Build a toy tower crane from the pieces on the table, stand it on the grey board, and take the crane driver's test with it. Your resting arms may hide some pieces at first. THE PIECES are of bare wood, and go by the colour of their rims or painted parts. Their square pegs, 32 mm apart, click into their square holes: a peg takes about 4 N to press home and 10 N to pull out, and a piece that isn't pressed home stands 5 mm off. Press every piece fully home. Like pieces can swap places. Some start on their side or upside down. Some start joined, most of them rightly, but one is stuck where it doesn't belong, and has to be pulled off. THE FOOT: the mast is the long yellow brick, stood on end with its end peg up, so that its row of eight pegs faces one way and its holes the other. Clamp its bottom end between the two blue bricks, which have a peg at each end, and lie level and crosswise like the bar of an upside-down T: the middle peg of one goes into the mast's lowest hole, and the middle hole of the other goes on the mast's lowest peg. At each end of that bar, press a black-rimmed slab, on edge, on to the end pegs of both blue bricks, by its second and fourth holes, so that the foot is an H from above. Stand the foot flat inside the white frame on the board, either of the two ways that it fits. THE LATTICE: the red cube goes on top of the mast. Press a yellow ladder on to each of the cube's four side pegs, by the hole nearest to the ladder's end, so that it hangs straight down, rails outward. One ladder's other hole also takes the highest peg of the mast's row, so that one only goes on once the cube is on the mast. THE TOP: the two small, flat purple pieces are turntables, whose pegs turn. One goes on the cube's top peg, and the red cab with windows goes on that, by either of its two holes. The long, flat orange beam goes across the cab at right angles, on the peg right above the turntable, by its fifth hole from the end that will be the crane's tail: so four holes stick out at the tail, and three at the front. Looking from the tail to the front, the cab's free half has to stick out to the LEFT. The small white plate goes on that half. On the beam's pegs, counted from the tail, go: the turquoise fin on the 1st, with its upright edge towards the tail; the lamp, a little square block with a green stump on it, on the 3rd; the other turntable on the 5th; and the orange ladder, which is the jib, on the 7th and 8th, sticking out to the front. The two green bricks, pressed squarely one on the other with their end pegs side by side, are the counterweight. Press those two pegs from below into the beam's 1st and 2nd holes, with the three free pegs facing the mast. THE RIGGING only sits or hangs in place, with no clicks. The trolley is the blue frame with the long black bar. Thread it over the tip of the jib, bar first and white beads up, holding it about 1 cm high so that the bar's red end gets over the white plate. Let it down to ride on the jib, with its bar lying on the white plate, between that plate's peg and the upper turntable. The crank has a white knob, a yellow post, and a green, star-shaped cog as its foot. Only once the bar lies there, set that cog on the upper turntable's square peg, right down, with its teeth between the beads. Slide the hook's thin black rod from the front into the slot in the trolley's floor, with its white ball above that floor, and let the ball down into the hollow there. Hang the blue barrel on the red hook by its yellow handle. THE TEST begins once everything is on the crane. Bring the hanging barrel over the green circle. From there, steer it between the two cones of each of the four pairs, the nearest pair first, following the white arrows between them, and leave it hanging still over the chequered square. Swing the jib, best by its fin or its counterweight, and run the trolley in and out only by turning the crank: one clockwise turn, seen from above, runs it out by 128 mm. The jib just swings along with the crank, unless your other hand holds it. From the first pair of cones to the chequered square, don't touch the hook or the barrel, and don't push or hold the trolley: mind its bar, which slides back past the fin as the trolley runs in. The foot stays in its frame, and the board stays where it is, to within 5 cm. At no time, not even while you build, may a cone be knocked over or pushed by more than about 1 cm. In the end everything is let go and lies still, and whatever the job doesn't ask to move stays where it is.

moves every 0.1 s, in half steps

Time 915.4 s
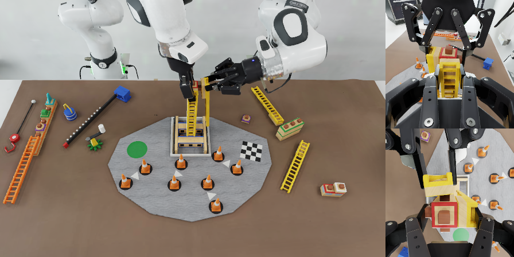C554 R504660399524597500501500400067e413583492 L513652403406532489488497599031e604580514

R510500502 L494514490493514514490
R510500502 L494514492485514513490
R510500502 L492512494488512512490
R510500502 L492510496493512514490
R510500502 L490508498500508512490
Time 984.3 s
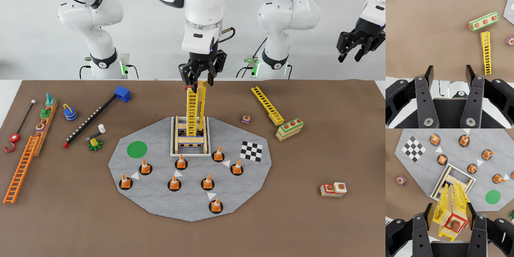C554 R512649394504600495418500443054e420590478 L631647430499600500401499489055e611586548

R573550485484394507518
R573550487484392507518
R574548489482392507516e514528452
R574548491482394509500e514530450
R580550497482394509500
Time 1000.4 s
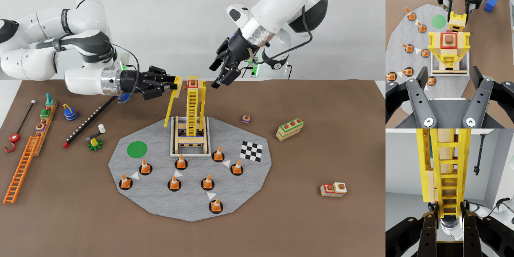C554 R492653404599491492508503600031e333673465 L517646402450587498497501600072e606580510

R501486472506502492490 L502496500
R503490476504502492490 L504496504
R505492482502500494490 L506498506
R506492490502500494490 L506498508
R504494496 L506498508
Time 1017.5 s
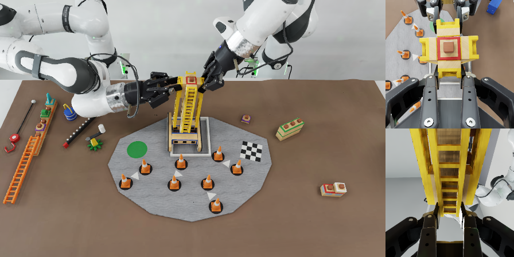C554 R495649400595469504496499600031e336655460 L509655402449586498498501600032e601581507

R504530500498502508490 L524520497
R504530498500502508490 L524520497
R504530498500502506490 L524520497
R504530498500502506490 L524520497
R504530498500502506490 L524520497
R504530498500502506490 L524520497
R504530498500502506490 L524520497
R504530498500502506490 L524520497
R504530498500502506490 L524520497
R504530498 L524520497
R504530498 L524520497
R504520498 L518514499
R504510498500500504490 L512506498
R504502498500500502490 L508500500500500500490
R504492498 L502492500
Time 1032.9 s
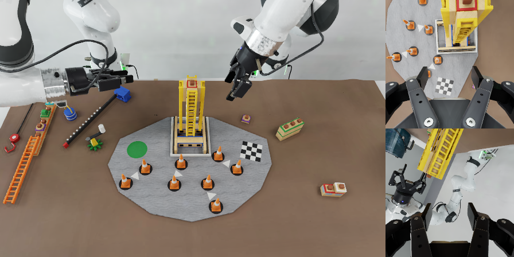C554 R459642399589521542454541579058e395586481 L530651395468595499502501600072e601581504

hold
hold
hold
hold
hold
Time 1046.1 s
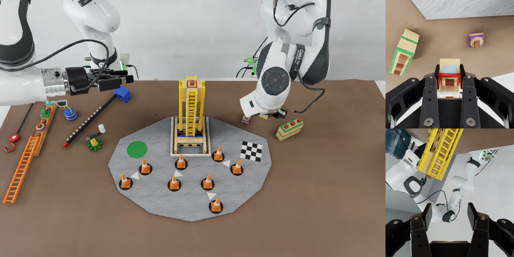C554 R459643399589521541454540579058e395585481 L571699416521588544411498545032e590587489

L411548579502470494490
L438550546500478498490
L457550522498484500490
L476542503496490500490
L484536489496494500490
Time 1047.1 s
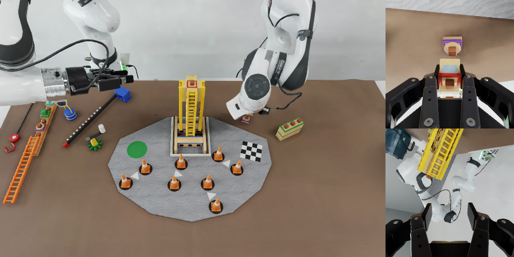C554 R459643399589521541454540579058e395585481 L563711428518586548406500535032e587587489

L483506479
L483506479
L485504481
L489502484
L495500486
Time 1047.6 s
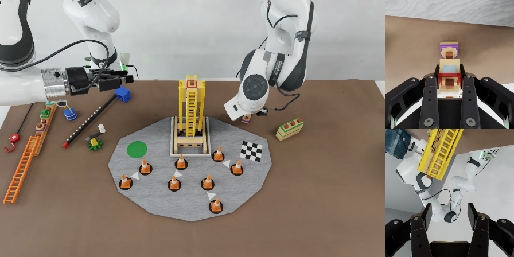C554 R459643399589521541454540579058e395585481 L561712426517587546406500534032e586587488

L498500492
L502498496
L502496500
L502496502
L502496504
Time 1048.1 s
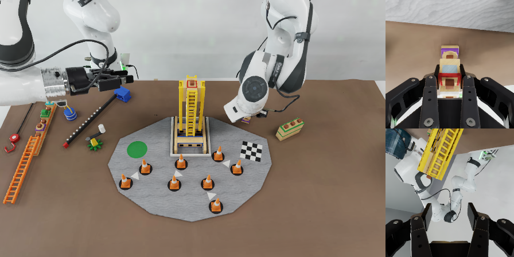C554 R459643399589521541454540579058e395585481 L560712424517587546406500534032e585588488

L502496506
L502496506
L502496506
L502496506
L502496504
L502496502
L500496502
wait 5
L500500502
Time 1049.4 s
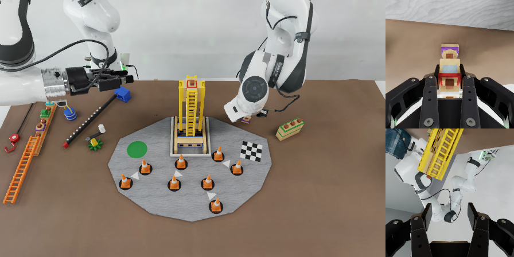C554 R459643399589521541454540579058e395585481 L561712425517587547406500534032e586588488

L500504502
L500506502
L502508502
L502510502
L502512502
L502512502
L502514502
L502516502
L502518502
L502520502
L500520500
L500522500
L502524498
L502526498
L502526498
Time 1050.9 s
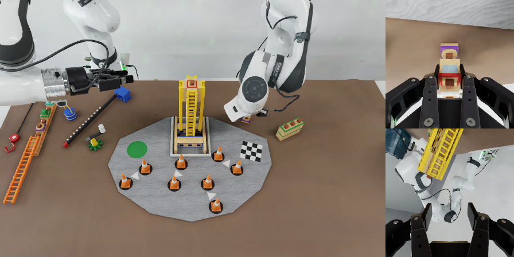C554 R459643399589521541454540579058e395585481 L561712426517586547406500534032e586588488

L500526496
L500526494
L500524494
L500524494
L500524494
L500522494
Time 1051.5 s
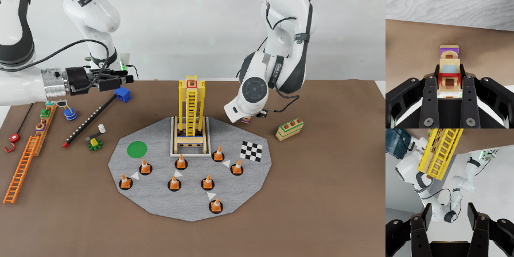C554 R459643399589521541454540579058e395585481 L561713426517587547406500534032e585588487

L500516496
L500512496
L500512496
L500512496
L500510494
L500506492
L498506490500498500490
L498506488500496500490
L498506488500500500490
L498506490500506498490
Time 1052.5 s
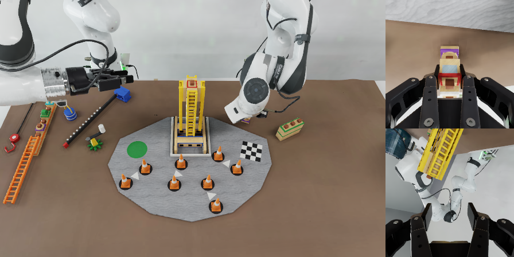C554 R459643399589521541454540579058e395585481 L561714425516587547405499533032e585588487

L498506490500506498490
L498506490500506498490
L500508490500500498490
L502510492500496498490
L502510492500498498490
L502512494500500498490
L502512494
L500512496
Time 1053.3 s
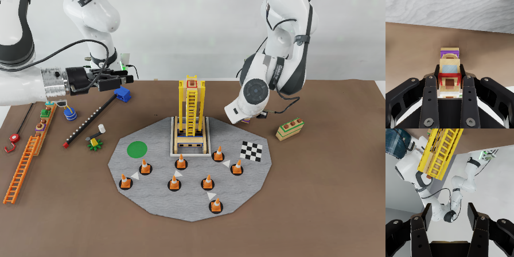C554 R459643399589521541454540579058e395585481 L561715425516587547406499533032e585588487

L500508496
L498502496
L498500496
L498500496
L498500496
L498500496
L498500496
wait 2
L500506498
L500512500
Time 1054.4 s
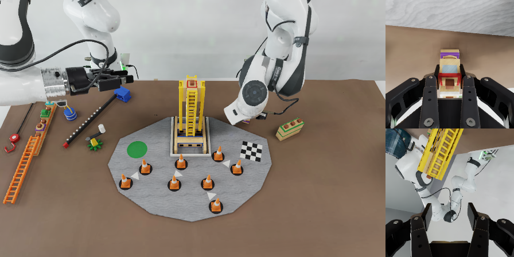C554 R459643399589521541454540579058e395585481 L561715425516587547406500533032e584589486

L502516500498500502490
L502520502
L502524502496500500490
L502526504496500496490
L502522506
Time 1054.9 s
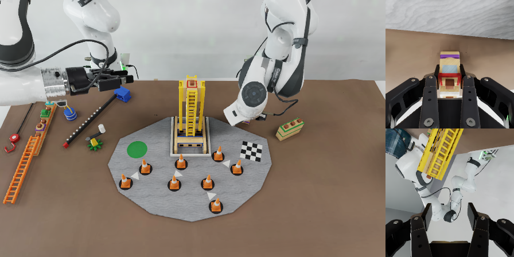C554 R459643399589521541454540579058e395585481 L560716424517587547406500534032e584589486

L502522506500500494490
L502522506502500496490
L502522504504500498490
L504522506504500500490
L504522506502500502490
L504522506
L504522506500500500490
L504522506
L504522506
L504522506
L504522506
L504522506
L504522506
L504522506
L504522506
L502516504
L500508504
L500504502
L500500502
L500496502
L500492502
L500474502
L500458502
L498434504500504502490
L498412508500510504490
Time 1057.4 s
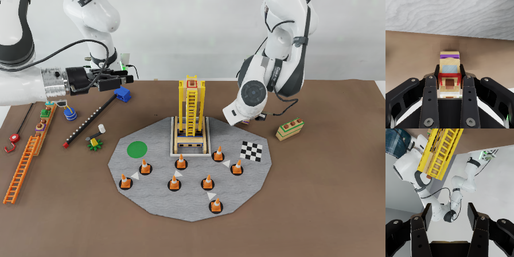C554 R459643399589521541454540579058e395585481 L559713423516587546406499535032e584589486

L494392508495526514490
L492380506491542522490
L488374504485560527490
L488372504481572529490
L484374505479582527490
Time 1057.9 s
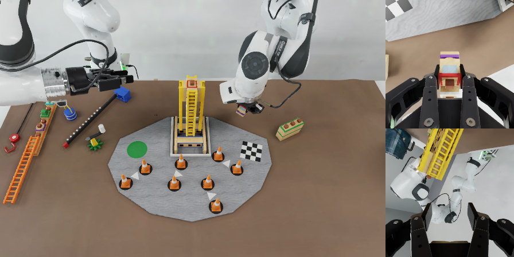C554 R459643399589521541454540579058e395585481 L552696419512593536423486562032e591585494

L484378505477586527490
L482384503477590523490
L482388499475592521490
L482390495473592517490
L480390491471592515490
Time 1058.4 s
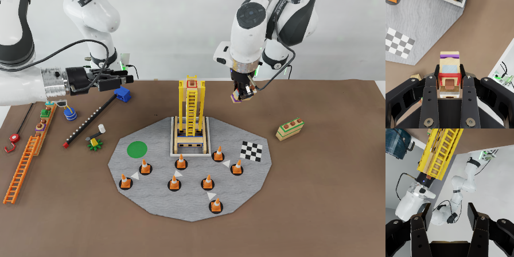C554 R459643399589521541454540579058e395585481 L545676417510598516472487595032e599581505

L480388491470592511490
L480388489470592507490
L480388489468592503490
L478388489468592499490
L474392487466592495490
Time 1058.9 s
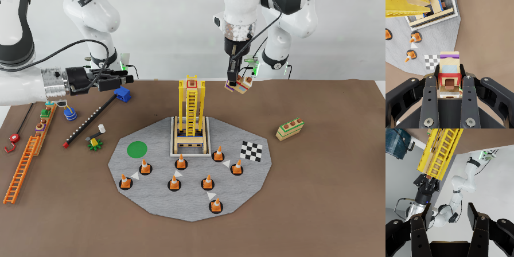C554 R459643399589521541454540579058e395585481 L537657414507600494532503595032e605580511

L469394485466592493490
L455402480466592487490
L445408478467590483490
L429416473465588479490
L417422467465588477490
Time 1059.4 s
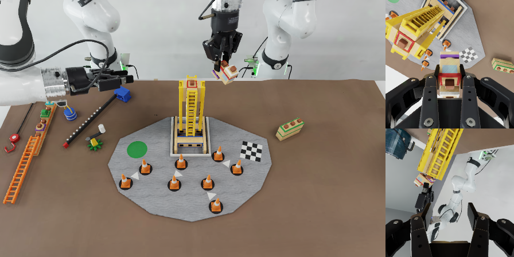C554 R459643399589521541454540579058e395585481 L523641410503596472581514557032e606580513

L409430460465584473490
L406436454465580469490
L418456457467568469490
L428472459471558471490
L455496468477538477490
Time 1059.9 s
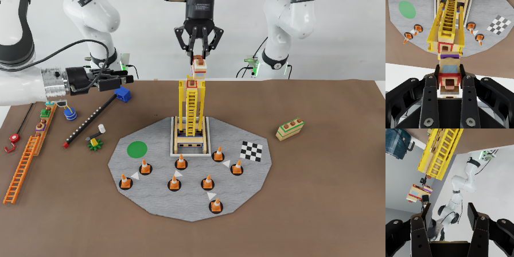C554 R459643399589521541454540579058e395585481 L505634404500589455599506511032e599580510

L477512475483524483490
L497516482486512489490
L506516488490508494490
L514508495492504496490
L518500497492502498490
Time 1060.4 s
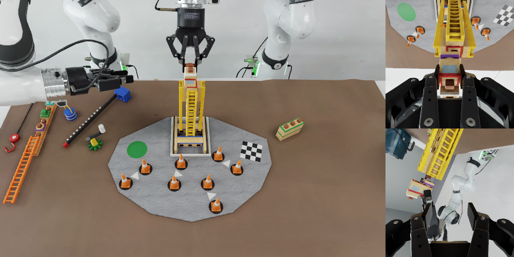C554 R459643399589521541454540579058e395585481 L501639402500588453600502504032e596581508

L518492495492502498490
L518488495492502498490
L520488495492502498490
L520488495492502498490
L518490499494500500490
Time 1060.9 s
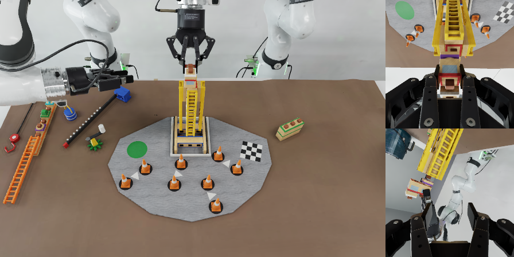C554 R459643399589521541454540579058e395585481 L502639401501587451600501503032e596581508

L516492503
L514492507
L510494508
L504496506
hold
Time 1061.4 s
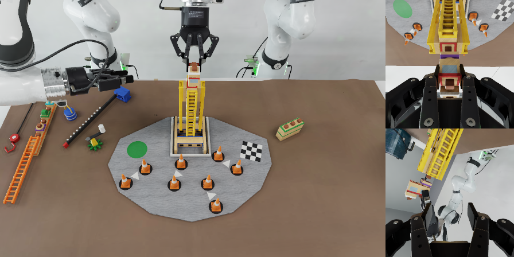C554 R459643399589521541454540579058e395585481 L504638402500586450600501502032e598581509

L496502500
L496504498
L496502498
L496502498
L496500496
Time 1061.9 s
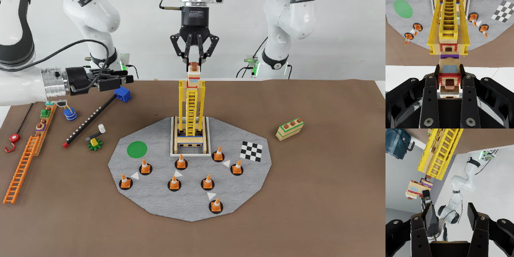C554 R459643399589521541454540579058e395585481 L504638402500586450600501503032e598581509

L496500496
L496500496
L496500496
L496500496
L496500496
L496500496
L496500496
L496500496
L498500496
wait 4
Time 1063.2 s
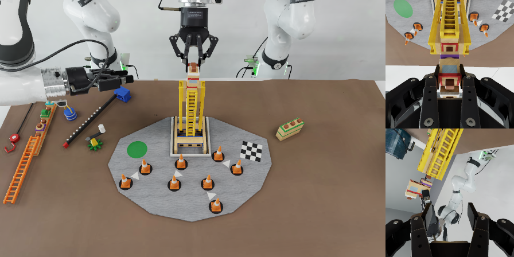C554 R459643399589521541454540579058e395585481 L504638402500586450600501503032e598581509

hold
L500502500
L498504498498500498490
L498506498
L498508500
L498508502
L498508502
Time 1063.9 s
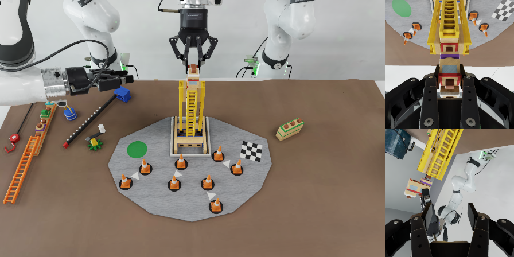C554 R459643399589521541454540579058e395585481 L504639401501586449600500503032e597581509

L498508504
L498508504
L500508504
L500508504
L500510504
L502510504
L502512506
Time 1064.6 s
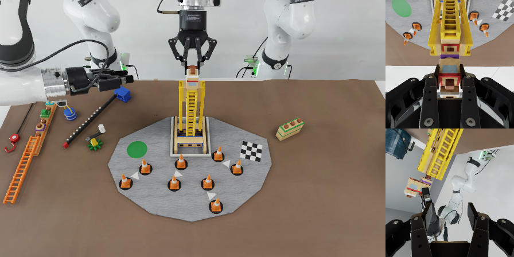C554 R459643399589521541454540579058e395585481 L503640401501586449600500503032e597581508

L504512506
L504514506
L504514508
L504514508
L504514508
L506514508
L506514508
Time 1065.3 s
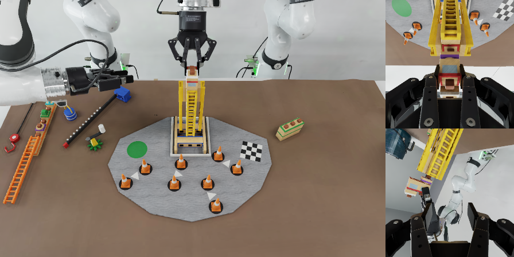C554 R459643399589521541454540579058e395585481 L503640400501586448600500503032e597581508

L506514508
L506514510
L508514510
L508514510
L508514510
L508514510
L506508510
L506504508
L506500510
L508496510
L508494510
L510492512
L510492512
L509494514
L510494512
L508494512
L508494512
L508494512
L510496512
L510496512
L510496510
L508496506
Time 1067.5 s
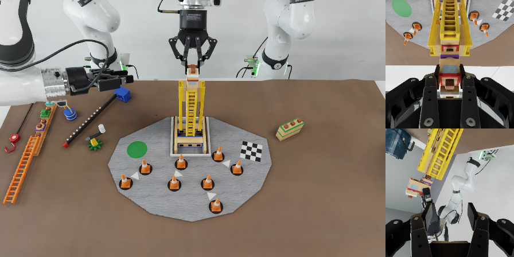C554 R459643399589521541454540579058e395585481 L503640401501586448600500503032e598581509

L504498504
hold
hold
L498504498
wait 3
L496500498
L496500500
L496500500
L496502500
L496502498
L496500498
hold
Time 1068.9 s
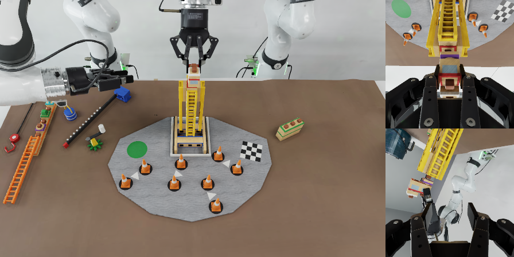C554 R459643399589521541454540579058e395585481 L504640402501586449600500503032e598581509

L496500498
L496500498
L496500498
L498500496
L498500496
L496502496
L496502496
L496504496
L494504496
L496504496
L496504496
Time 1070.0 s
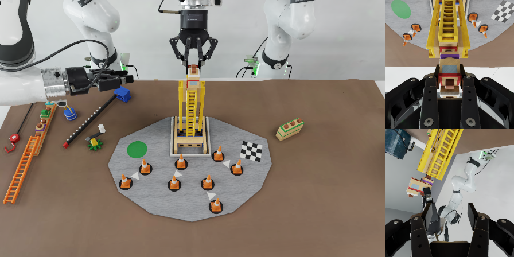C554 R459643399589521541454540579058e395585481 L504640402501586449600500503032e598581509

L496504496
L496506496
L496506496
L496508496
L496510496
L496510496
L496510496
L498510498
L498510498
L498510498
L500504500
hold
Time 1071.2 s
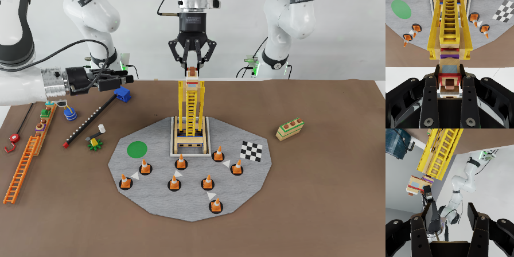C554 R459643399589521541454540579058e395585481 L503642401501586449600500503032e597581509

hold
hold
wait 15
L502506500
L502512500
L502518502498500498490
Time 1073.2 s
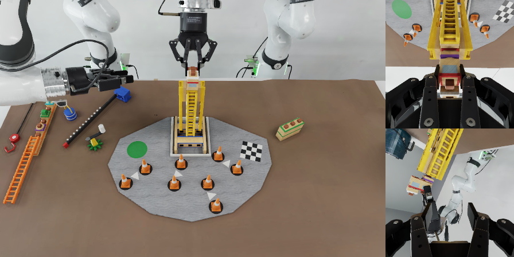C554 R459643399589521541454540579058e395585481 L503642401501586449600501503032e597581509

L502524502498500496490
L502528502502500496490
L504532502504500496490
L504528502
L502526502504500500490
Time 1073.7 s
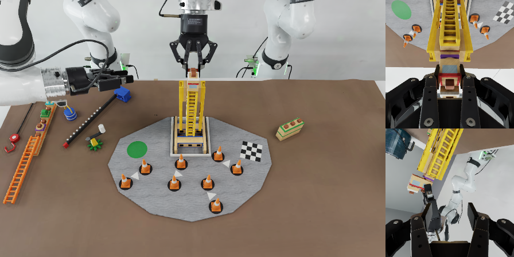C554 R459643399589521541454540579058e395585481 L504643401501586449600501503032e598581509

L502524504502500500490
L502524504500500502490
L502524504498500500490
L502524504498500496490
L502524504
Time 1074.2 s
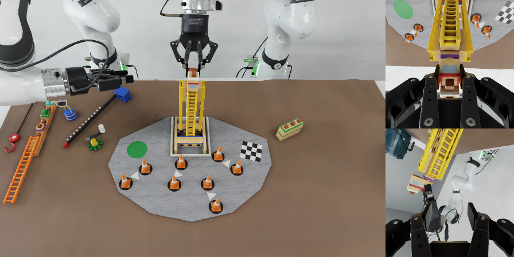C554 R459643399589521541454540579058e395585481 L504643402499586449600503503032e599581510

L502524502502500494490
L502524502502500494490
L502524502502500494490
L502524502502500494490
L502524502502500494490
L502524502502500494490
L502524502502500494490
L502524502502500494490
L502524502502500494490
L500518500502500494490
L498510498502500494490
L498506498502500494490
L498500498502500494490
L498500498502494494490
L498500498502490494490
L496500498502478494490
L494502498500470494490
L490502496500464492490
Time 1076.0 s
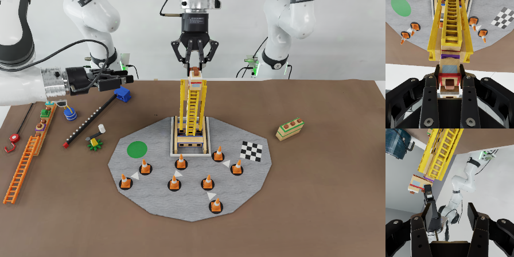C554 R459643399589521541454540579058e395585481 L505643402503586449599504512032e598581509

L488504492500462492490
L488504488500466492490
L489504486500472492490
L490504488500482492534
L492504490500490492534
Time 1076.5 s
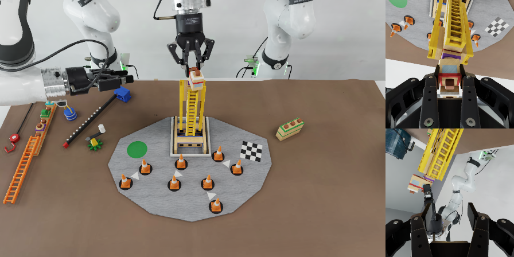C554 R459643399589521541454540579058e395585481 L504643402511587451596504528036e593581507

L494502492500494492534
L494500494498496492526
L492494494498496494514
L490492492498498494500
L490492490
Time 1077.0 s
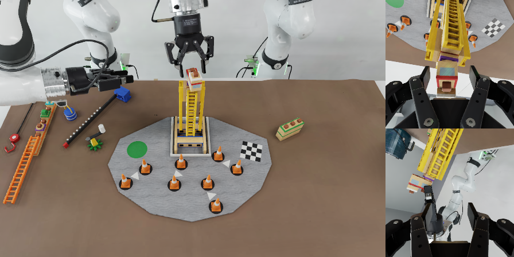C554 R459643399589521541454540579058e395585481 L504644402514587452595501530066e591582506

L494496490
L496498494
hold
hold
L504498502
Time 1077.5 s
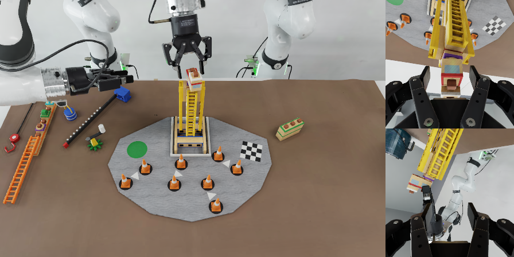C554 R459643399589521541454540579058e395585481 L503643401516586452595500531066e589582505

L504498502
L504500502
L504500502
L504500502
L504500502
L504500502
L504500502
L504500502
L504500502
L504500502
L504500502
L504500502
L504500502
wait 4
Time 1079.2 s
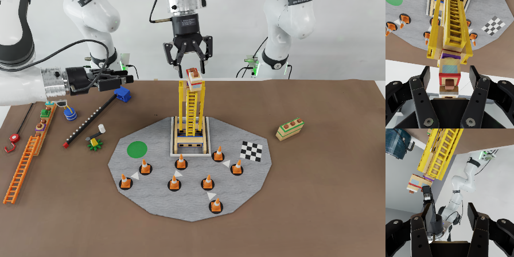C554 R459643399589521541454540579058e395585481 L504643401516586452595500531066e590582505

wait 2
R490504500496498502500 L498496502
R482508497494498504500 L496492504
R452526494483496513500 L493476514
R422544493473494521500 L491460522
R384562488463492531513 L491438538500498502500
R358574487454490538513 L490422550500496504500
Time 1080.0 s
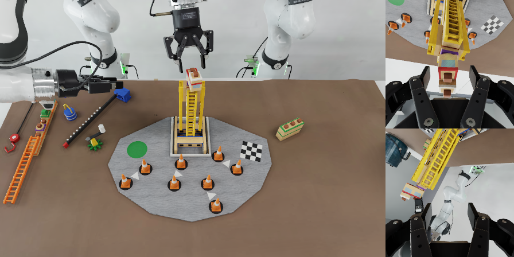C554 R447650397584536539447546571064e394585482 L504638404515586451595501530066e592582507

R342580486448486544512 L514436553501486514507
R336582488446482548500 L538456550501476524507
R338580490448480550500 L581508539504460540506
R338580490448478550500 L613552534508450550500
R338582492450474550500 L641590527512444562500
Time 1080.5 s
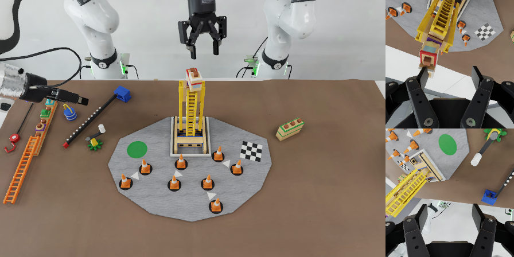C554 R416668392563572529425547547071e394584485 L515634408510587452586516548072e604580514

R338586498454472552500 L655608524513440569500
R338588502458470552500 L659614526517436571500
R338588504460470554500 L657612530517434571500
R338586506462468555500 L651608530519434569500
R338586508464468555500 L647604528521432569500
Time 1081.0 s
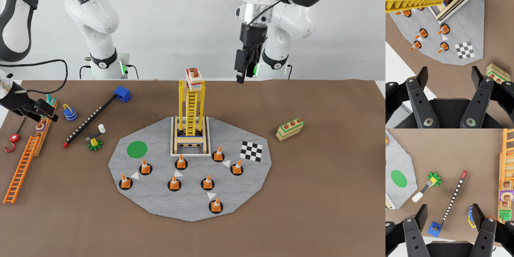C554 R384685387529595513405527519071e395583488 L548656409494592461550537578072e626584527

R351586512470470551500 L645598524523432567500
R367586515474472547500 L643594518523430567500
R401580518483478537500 L642588513526430565500
R429572519489484528500 L642586509528428563500
R457552518495490516500 L642582505532428561500
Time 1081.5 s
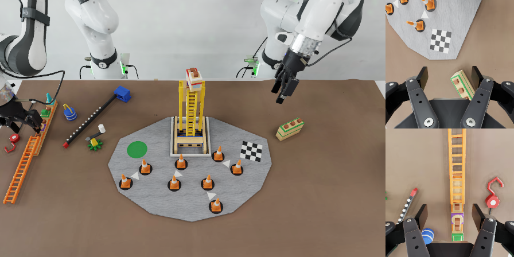C554 R364701386503600500400503502071e394583489 L579678411475592471500530595072e638590538

R475538515500494508500 L642580501532428559500
R484524511 L626578493530434553500
R484516507 L613578486528442547500e511498472
R486512505 L577568479523454535500e500488452
R486512505 L555564470517464525500
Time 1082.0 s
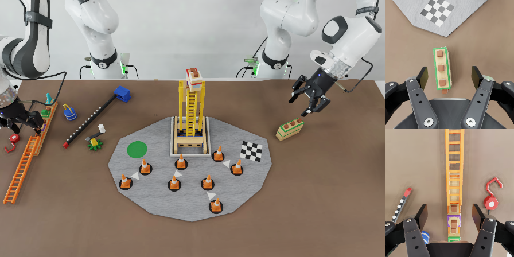C554 R363703387501600500400501500071e394583489 L600695414456587476461505592072e644593538

R486512505 L527546463512476512500
R486512505 L514534460506484504500
R488512506 L511516462502490498500
R492508504 L515502465500492498500
R498504502 L519496467500492498500
